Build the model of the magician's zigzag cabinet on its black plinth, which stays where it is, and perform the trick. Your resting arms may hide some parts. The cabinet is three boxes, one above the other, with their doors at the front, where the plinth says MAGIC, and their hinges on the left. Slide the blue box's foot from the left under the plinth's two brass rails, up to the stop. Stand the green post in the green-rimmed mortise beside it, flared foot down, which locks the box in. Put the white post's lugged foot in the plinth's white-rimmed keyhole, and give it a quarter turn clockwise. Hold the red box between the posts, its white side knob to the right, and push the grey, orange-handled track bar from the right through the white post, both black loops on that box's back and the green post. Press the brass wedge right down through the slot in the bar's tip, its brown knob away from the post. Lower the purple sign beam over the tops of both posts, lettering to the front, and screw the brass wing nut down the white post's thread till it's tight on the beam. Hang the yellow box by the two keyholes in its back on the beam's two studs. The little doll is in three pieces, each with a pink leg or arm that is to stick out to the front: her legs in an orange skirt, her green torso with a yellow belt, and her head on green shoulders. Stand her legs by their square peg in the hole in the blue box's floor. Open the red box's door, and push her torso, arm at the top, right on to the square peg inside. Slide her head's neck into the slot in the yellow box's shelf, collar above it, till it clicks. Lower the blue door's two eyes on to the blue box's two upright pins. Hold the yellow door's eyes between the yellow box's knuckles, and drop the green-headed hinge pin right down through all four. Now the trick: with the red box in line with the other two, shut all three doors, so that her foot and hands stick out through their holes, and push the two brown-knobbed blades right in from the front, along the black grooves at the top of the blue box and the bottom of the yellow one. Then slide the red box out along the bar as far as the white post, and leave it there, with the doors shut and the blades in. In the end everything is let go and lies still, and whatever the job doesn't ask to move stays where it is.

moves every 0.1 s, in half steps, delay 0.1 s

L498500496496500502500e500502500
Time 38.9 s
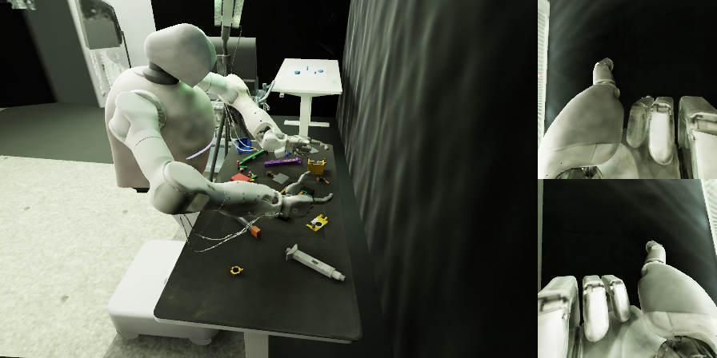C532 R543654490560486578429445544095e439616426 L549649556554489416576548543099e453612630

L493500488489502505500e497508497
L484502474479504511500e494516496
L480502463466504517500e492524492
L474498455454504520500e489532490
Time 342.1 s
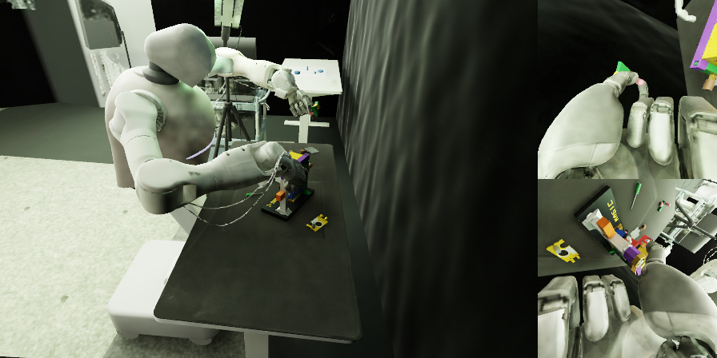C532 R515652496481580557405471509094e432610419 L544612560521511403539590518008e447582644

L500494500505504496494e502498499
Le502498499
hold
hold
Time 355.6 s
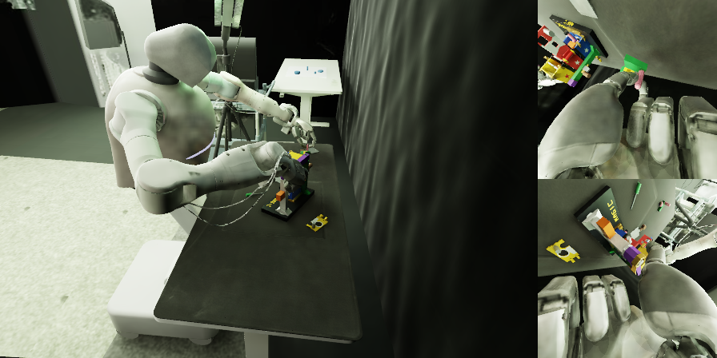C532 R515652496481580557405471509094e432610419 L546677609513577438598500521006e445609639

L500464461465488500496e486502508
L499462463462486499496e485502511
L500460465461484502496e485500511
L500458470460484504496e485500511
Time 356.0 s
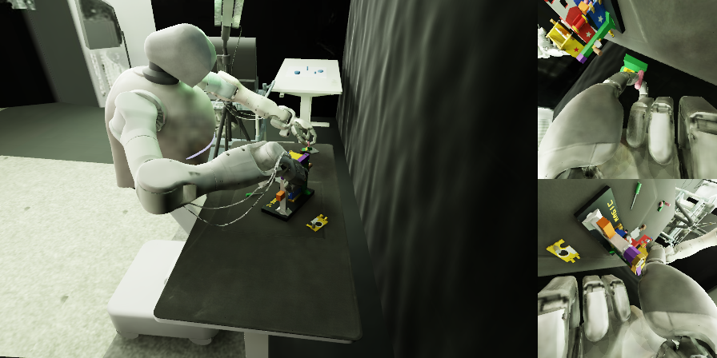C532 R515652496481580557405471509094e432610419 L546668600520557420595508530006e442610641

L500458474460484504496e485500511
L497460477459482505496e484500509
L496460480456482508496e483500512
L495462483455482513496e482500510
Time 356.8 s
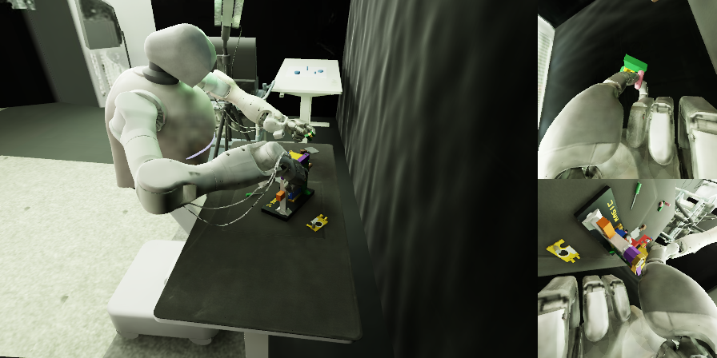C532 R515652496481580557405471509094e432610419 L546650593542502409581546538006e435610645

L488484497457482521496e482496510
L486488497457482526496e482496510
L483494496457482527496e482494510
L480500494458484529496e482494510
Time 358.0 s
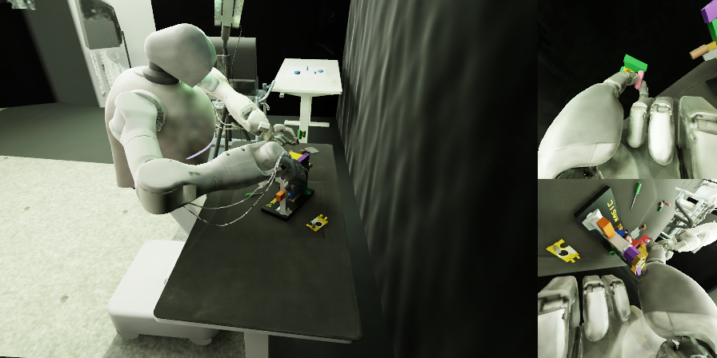C532 R515652496481580557405471509094e432610419 L531652587582475448518597482007e425606651

L450516465468496536496e487492506
L446516462468498536496e487492506
L446514460470498535496e489490505
L446510460472498536496e489490505
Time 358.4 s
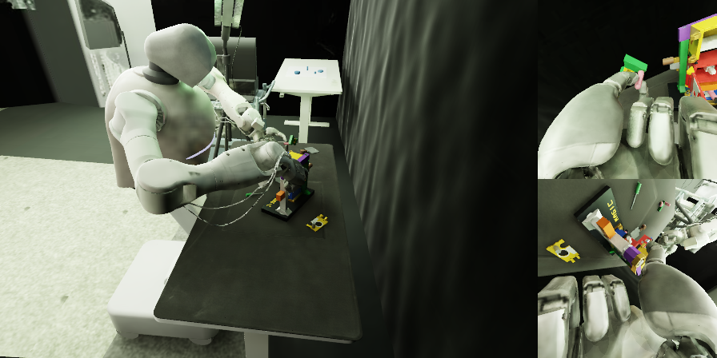C532 R515652496481580557405471509094e432610419 L520657579589487456492590458007e422604652

L443508459474500535496e489492505
L441506460475500533496e491492504
L444504461476500530496e491490504
L446502462478502529496e493492503
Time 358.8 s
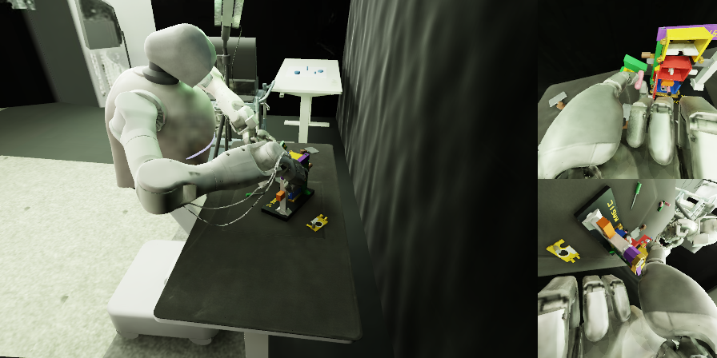C532 R515652496481580557405471509094e432610419 L508659571591501458471575440007e420602653

L446498462480502529496e493492503
L448496466481502526495e493492503
L451496469483502525495e493492503
L458494473485502522495e495494502
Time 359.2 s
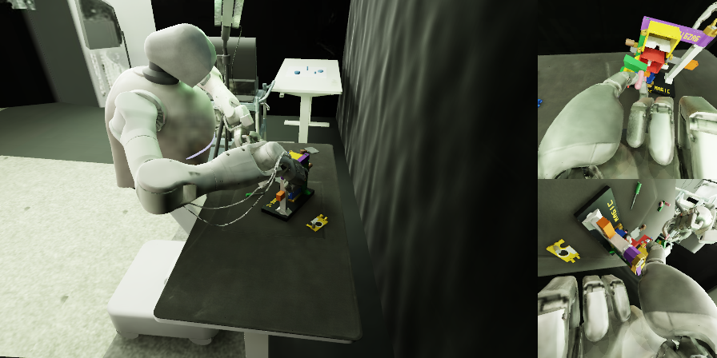C532 R515652496481580557405471509094e432610419 L496660563588514456456557430007e418600654

L461492476488502518495e495494502
L464494478489502516495e496494502
L472494482490502513495e498496501
L478494485492502512495e498496501
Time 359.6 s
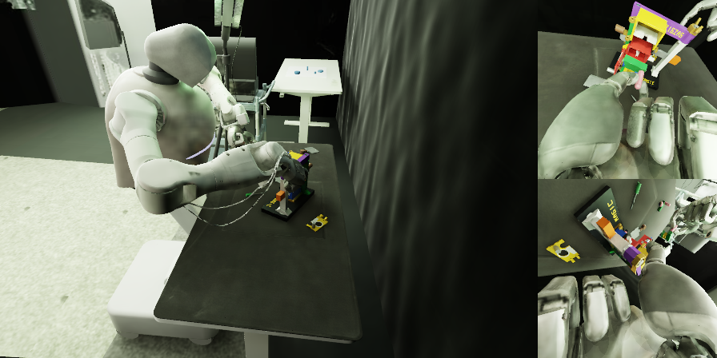C532 R515652496481580557405471509094e432610419 L488659558586521453449544426007e417599655

L483496490495502509495e498498501
L489498494e498498501
L497500497e500500500
hold
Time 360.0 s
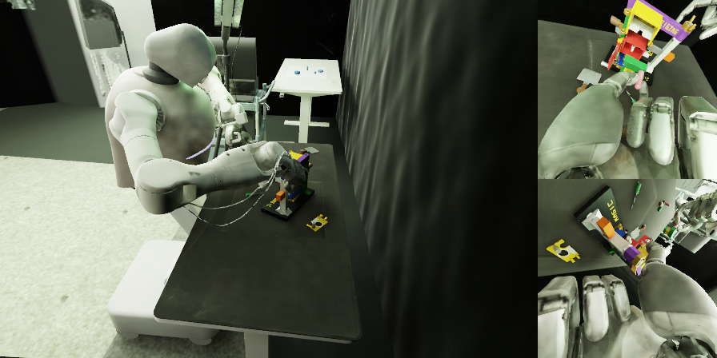C532 R515652496481580557405471509094e432610419 L485658556584524451446539425007e417599654

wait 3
L512506497e505510496
L542526491497498499495e521542484
L572546475497496499495e540572467
L585556454e558586448
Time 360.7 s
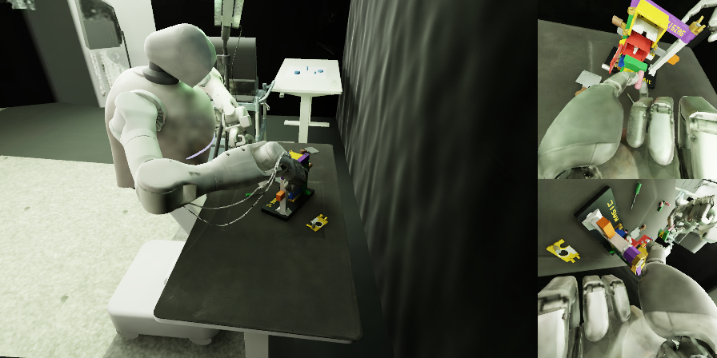C532 R515652496481580557405471509094e432610419 L492663554585524453447538424007e421605652

L581556441e567578438
L565546439500504500495e561560440
L539526455e541536458
L513508479e516514482
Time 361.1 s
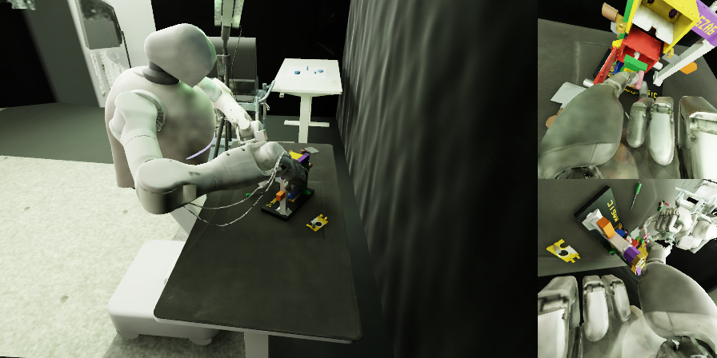C532 R515652496481580557405471509094e432610419 L507674544585524452447538425007e432619641

L502500495
hold
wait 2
L502500499503502501495
L505500498
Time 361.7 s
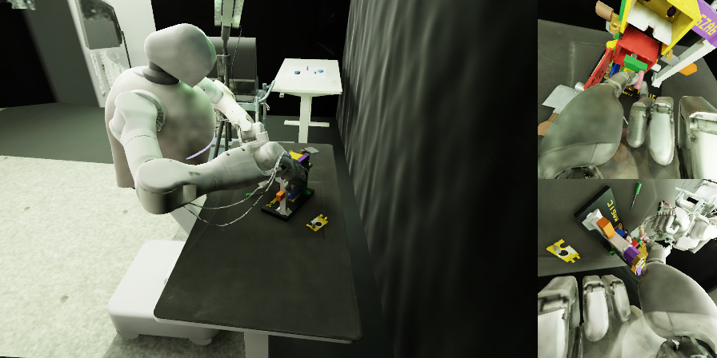C532 R515652496481580557405471509094e432610419 L508674542584524451446538425007e434621639

L507500497502502499495
L505500496
L503500497
L505500498
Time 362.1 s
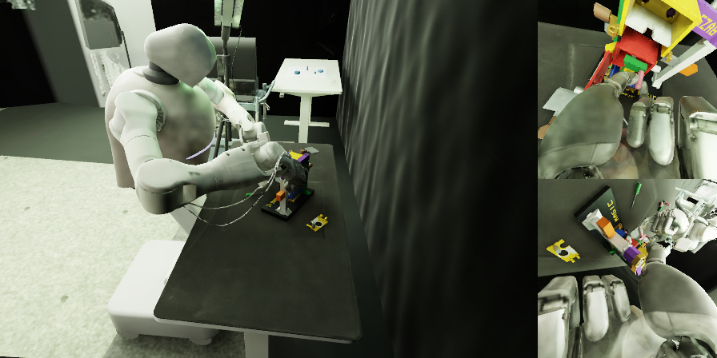C532 R515652496481580557405471509094e432610419 L509674541584524451445539426007e435621638

L507500495
L505500496
L505500496
L505500496
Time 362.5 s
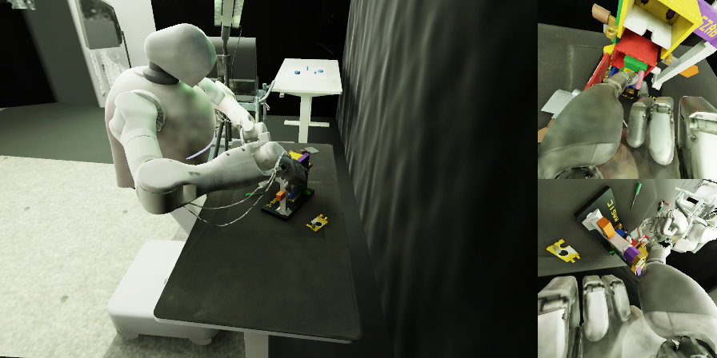C532 R515652496481580557405471509094e432610419 L510674540584524451445539426007e436621638

L505500496
L507500497
L507500497
L505500496
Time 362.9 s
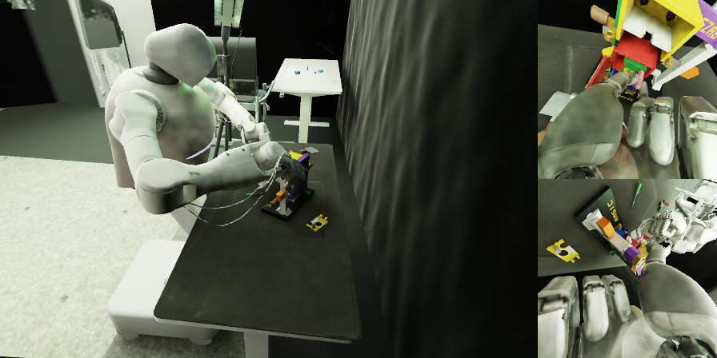C532 R515652496481580557405471509094e432610419 L512674540584524451445539426007e437622637

L505500496
L505500496
L505500498
L505500498
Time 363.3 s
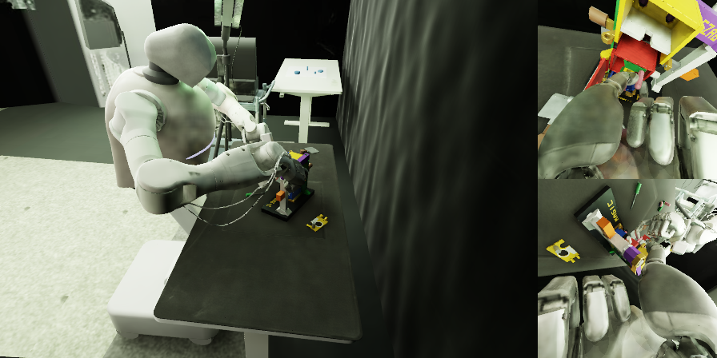C532 R515652496481580557405471509094e432610419 L513674539584524451445539426007e438622636

L505500496
L507500495
L507500495
L505500496
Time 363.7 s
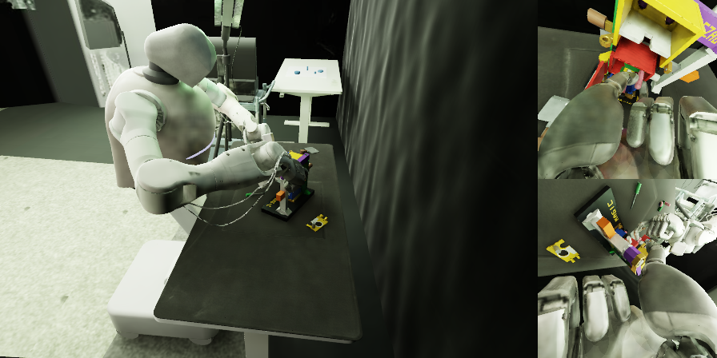C532 R515652496481580557405471509094e432610419 L514674538584524451445539426007e438623635

L505500498
L505500498
L500500500
L500500500
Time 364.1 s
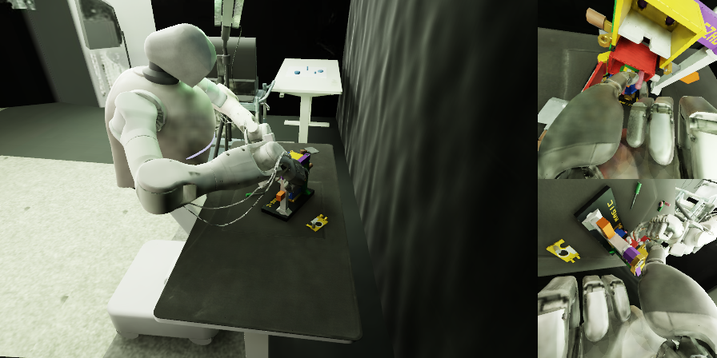C532 R515652496481580557405471509094e432610419 L515674537584524451445539426006e439623634

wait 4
L500500500500500500523
L500500500500500500523
L502500499500500500515
hold
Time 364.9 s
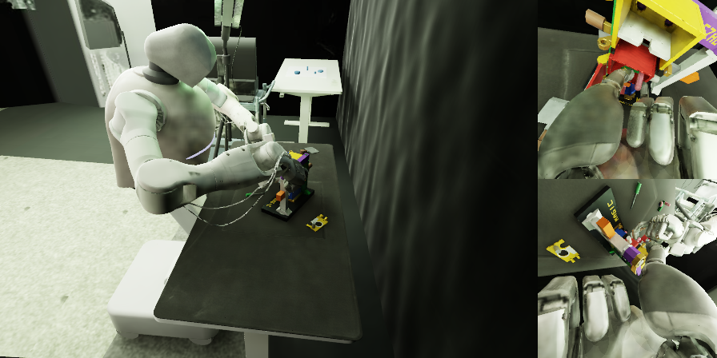C532 R515652496481580557405471509094e432610419 L515674537584524451445539426023e439623634

hold
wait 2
L484486509
L470470517
L469468524
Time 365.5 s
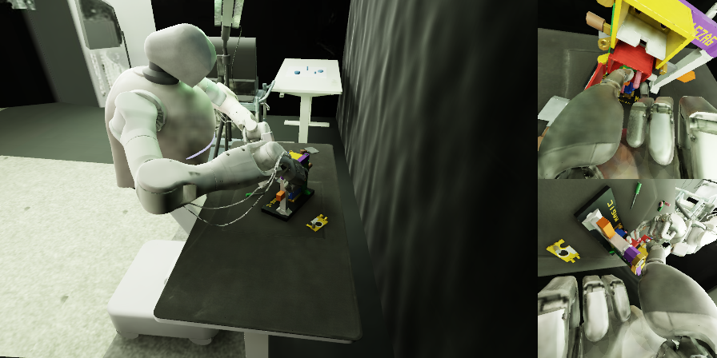C532 R515652496481580557405471509094e432610419 L512672538583524450445539426023e438622636

L468468523
L482484514
L496498506
hold
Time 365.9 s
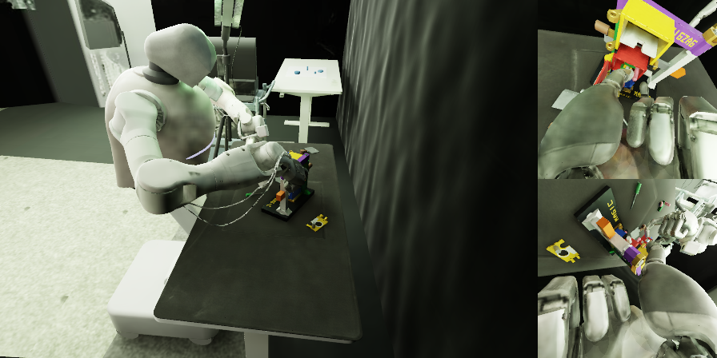C532 R515652496481580557405471509094e432610419 L507667542583524451445539426023e434618641

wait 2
L502482499e502494504
L502448499e502482510
L498442501e502480510
L499474503e501490506
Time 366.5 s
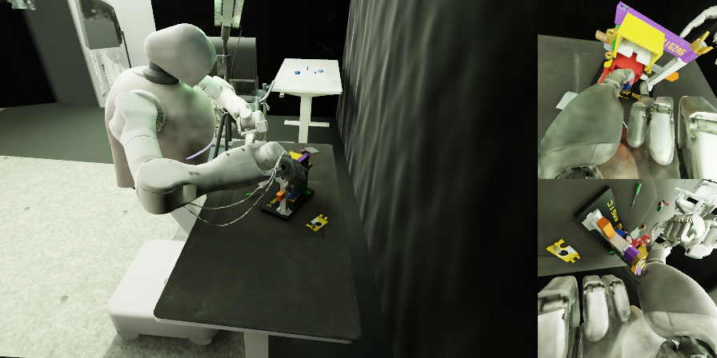C532 R515652496481580557405471509094e432610419 L507660542584524451445539426023e435616642

L501496502
hold
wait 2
L503516516502502505500e504486505
L512550558506506519500e511458515
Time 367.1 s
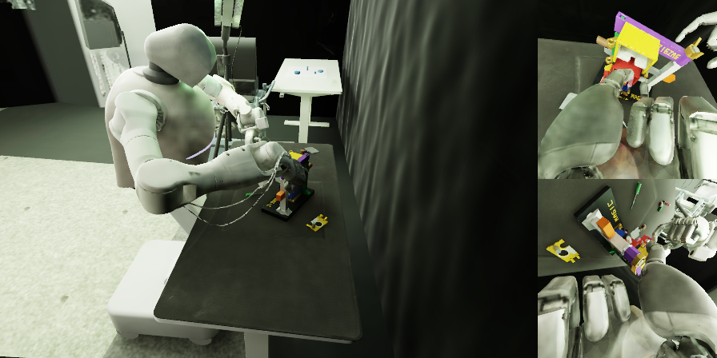C532 R515652496481580557405471509094e432610419 L507659543583525451444539426023e435613643

L524562599508504527500e510438522
L524540590505498522500e505448517
L514514542502496510500e501478508
L503500507
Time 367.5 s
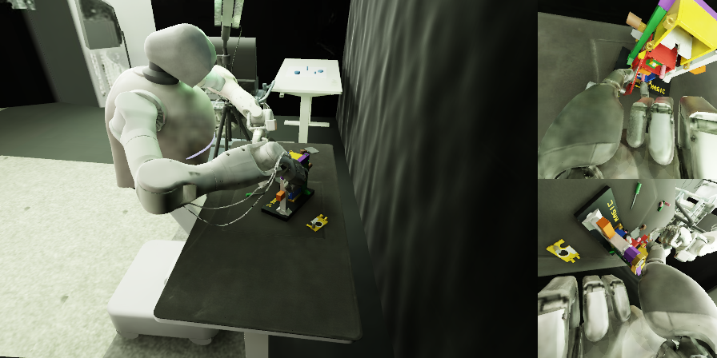C532 R515652496481580557405471509094e432610419 L511669558577540451438532429023e436604646

hold
hold
hold
L500500500500500500519
L500500500500500500519
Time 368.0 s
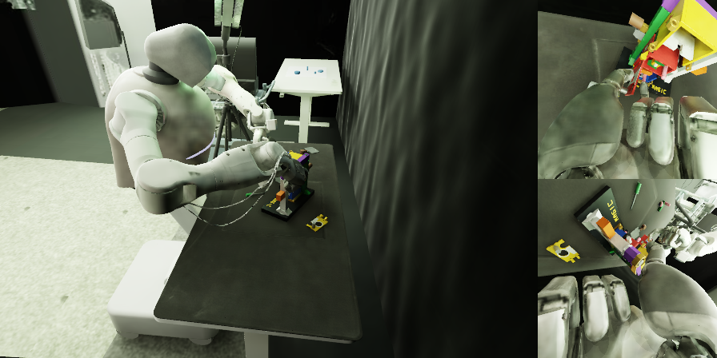C532 R515652496481580557405471509094e432610419 L511669559577540451438532428028e436604647

L500500500500500500509
hold
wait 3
L499508494
L501514487
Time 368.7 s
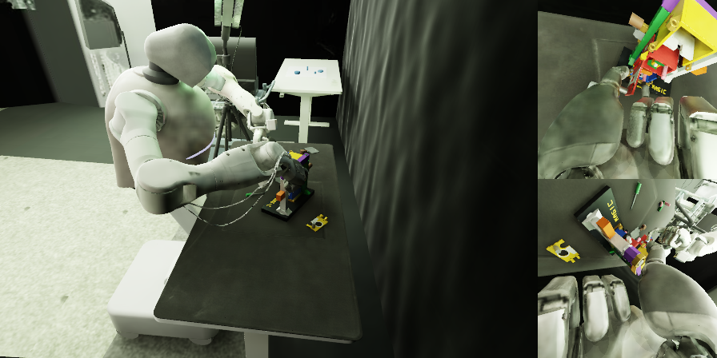C532 R515652496481580557405471509094e432610419 L511669559577540451438532428041e436604646

L503516486
L503516486
L503516486
L503516486499502498500
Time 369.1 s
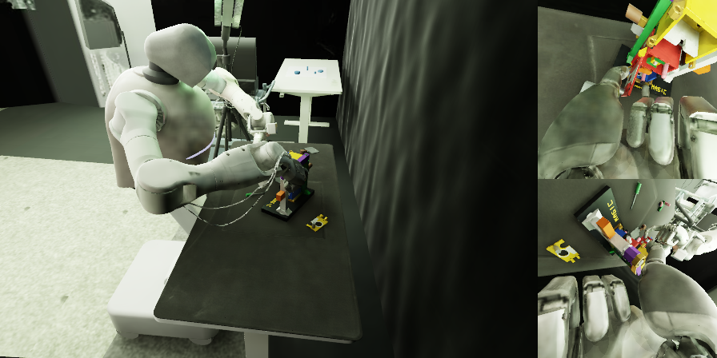C532 R515652496481580557405471509094e432610419 L511672556577540451438532428041e438607645

L495508483
L487502480
L490500487e508494499
L493500488e510492498
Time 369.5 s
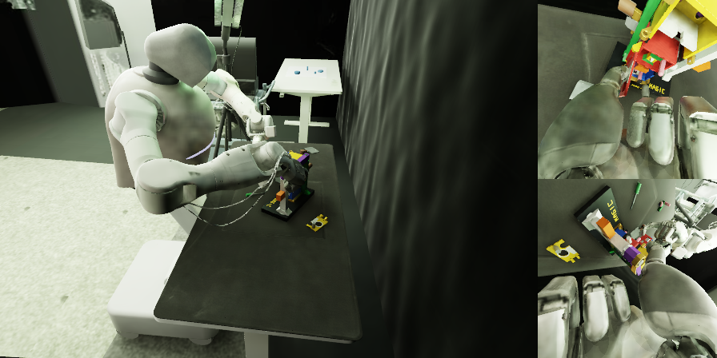C532 R515652496481580557405471509094e432610419 L510674552577540450437532429041e439608643

L494498485
L493500484
L494500485
L495500485
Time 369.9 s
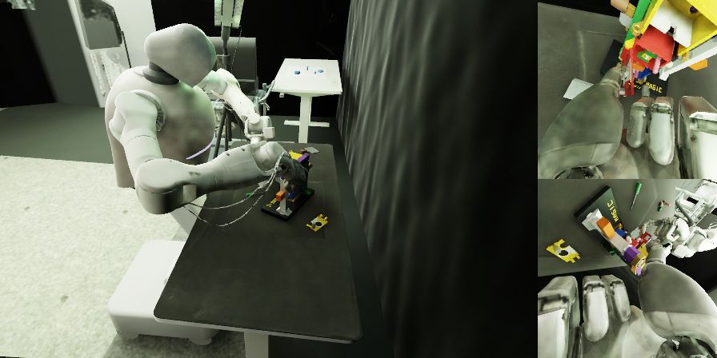C532 R515652496481580557405471509094e432610419 L508674549577540450437532429041e441608642

L496500486
L497500488
L499500487
L499498487
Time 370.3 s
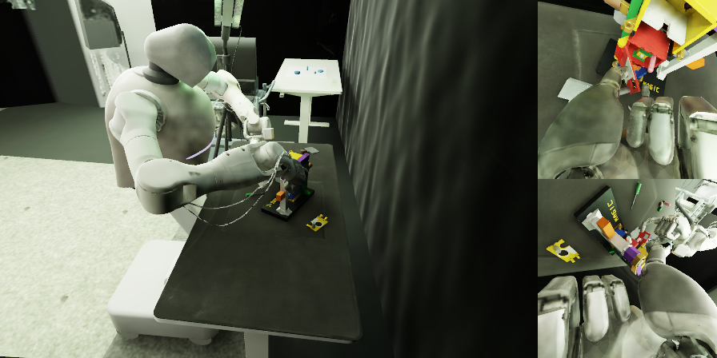C532 R515652496481580557405471509094e432610419 L507674547577540450437532429041e441609642

L500498489
L500500491
L501500493
L501500493
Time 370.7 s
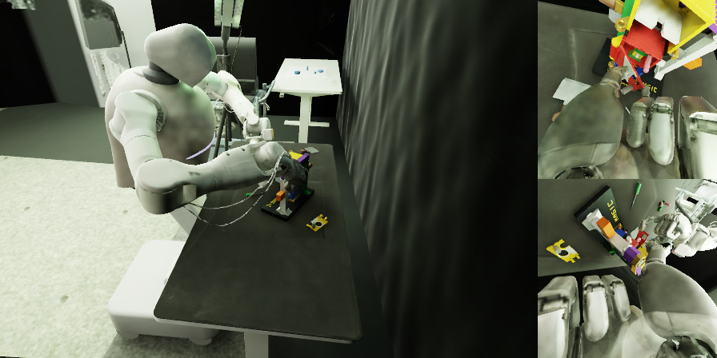C532 R515652496481580557405471509094e432610419 L507674544577540450437532429041e442610641

L502500495
L502500495
L502500495
L501498493
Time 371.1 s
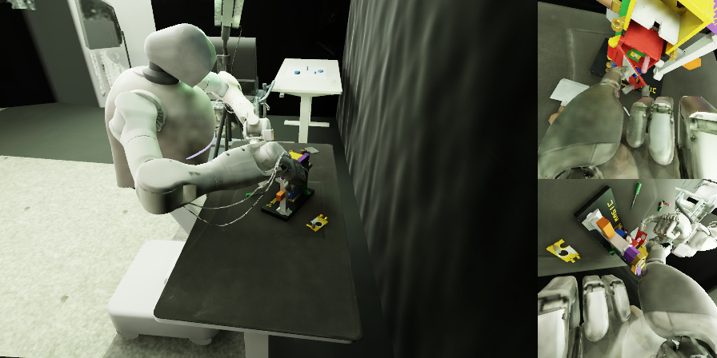C532 R515652496481580557405471509094e432610419 L507674543577540450437532429041e443610640

L503498492
L503500492
L504500494
L502500495
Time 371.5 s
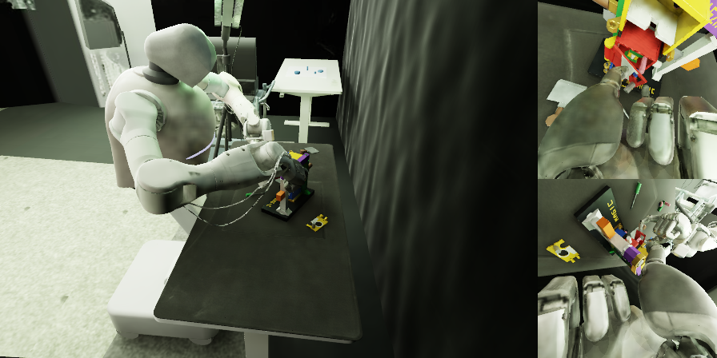C532 R515652496481580557405471509094e432610419 L507674542577540450437532429041e444611639

L501500493
L502498495
hold
hold
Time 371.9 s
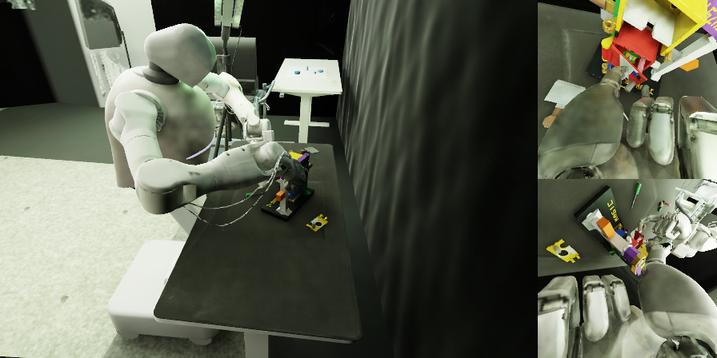C532 R515652496481580557405471509094e432610419 L508674541577540450437532429041e444611638

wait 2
L503500497
L504500494
L504500494
L502500495
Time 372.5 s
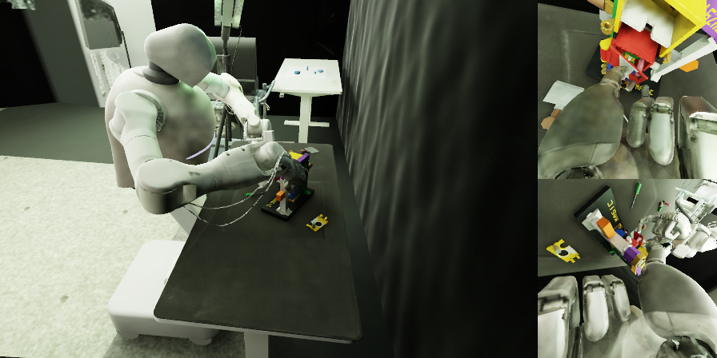C532 R515652496481580557405471509094e432610419 L508674540577540450437532429041e445612638

L502500495
L503500497
L505500496
L504500494
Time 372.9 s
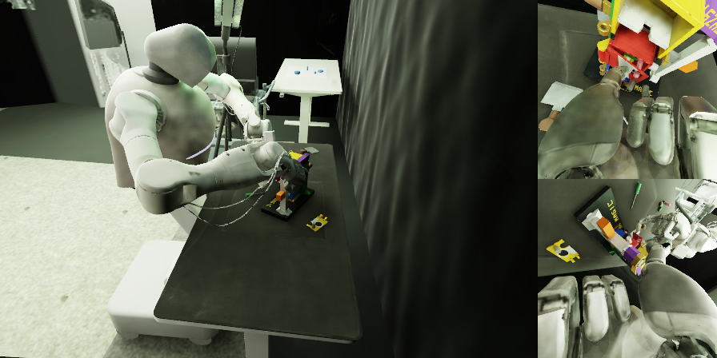C532 R515652496481580557405471509094e432610419 L509674539577540450438532429041e445612637

L504498494
L504498494
L504500494
L503500497
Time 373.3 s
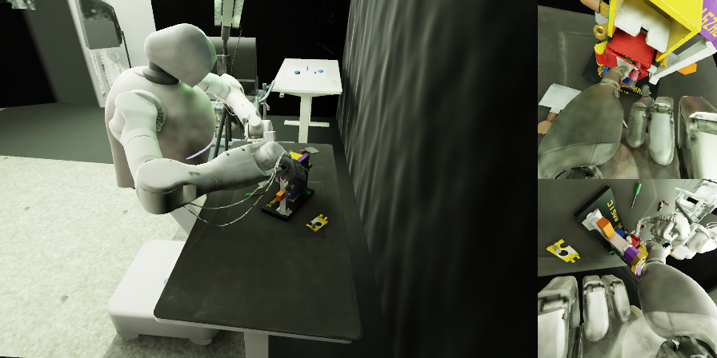C532 R515652496481580557405471509094e432610419 L510674538577540450438532429041e446612636

L503500497
L505500496
L504500494
L504500494
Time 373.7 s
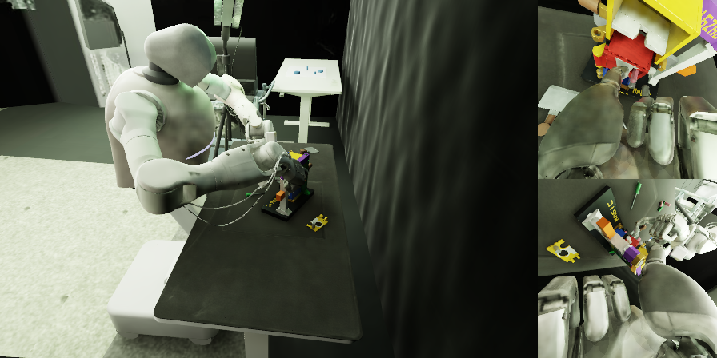C532 R515652496481580557405471509094e432610419 L511674537577540450438532429041e447613635

L500500500
L500500500
hold
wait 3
L481476512
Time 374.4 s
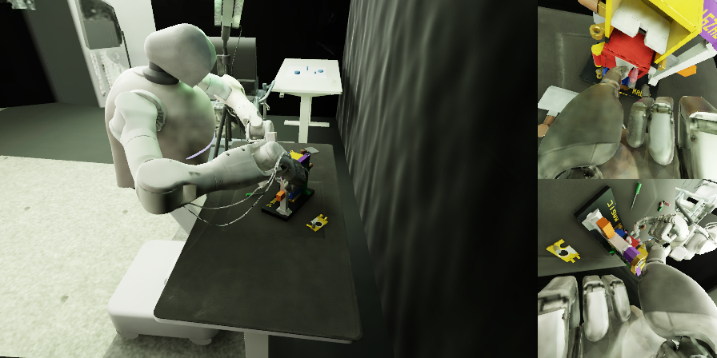C532 R515652496481580557405471509094e432610419 L511674536577540450438532429041e447612635

L461450526
L478470520
L496494506
hold
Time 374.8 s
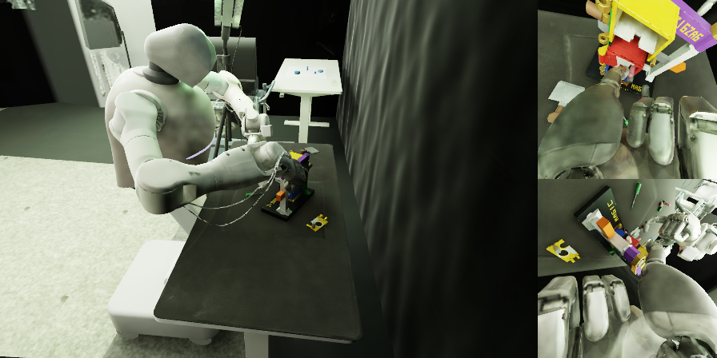C532 R515652496481580557405471509094e432610419 L506668539577540450437532429041e444609640

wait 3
L496506511503500501500e498494505
L483520536511502504500e493480514
L469536568521502508500e485460526
L453548603530502513500e474446535
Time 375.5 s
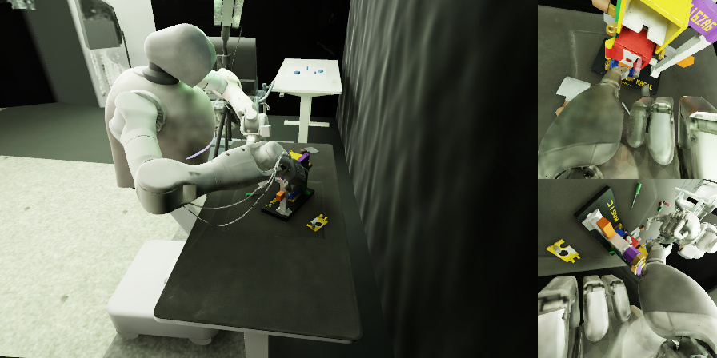C532 R515652496481580557405471509094e432610419 L503671545576544452436535431041e442605642

L439552629532500519500e459436542
L426550646532494523500e447434543
L414540649529488527500e433436542
L402530636523486527500e424444535
